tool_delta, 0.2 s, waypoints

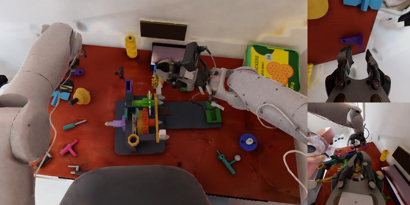R 12 590 335, -96 6 27, 27 11 96, 6. L -338 763 459, -32 91 25, -94 -34 2, 36. Camera 852, 0 93 37, 100 0 0

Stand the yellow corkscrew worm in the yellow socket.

R502497511518499493494 L500500500500500500501
